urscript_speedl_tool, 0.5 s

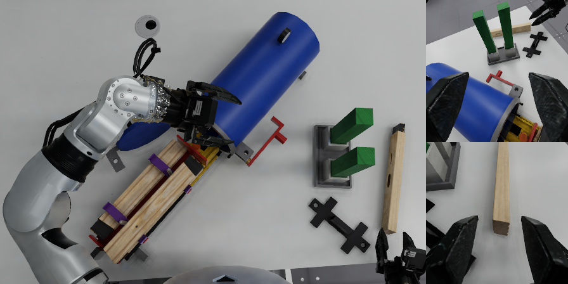R 358 792 -5, 15 50 85, 98 1 -18, 41. L 28 585 170, 86 50 -7, -20 21 -96, 57. Camera 839, 0 97 23, 100 0 0

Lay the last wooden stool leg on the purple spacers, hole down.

speedl(in_tool([0.003, 0.000, 0.055, -0.03, 0.00, 0.02]), a=5) # right
rq_move(127) # right
speedl(in_tool([0.000, 0.000, 0.000, 0.00, 0.00, 0.00]), a=5) # left
rq_move(74) # left
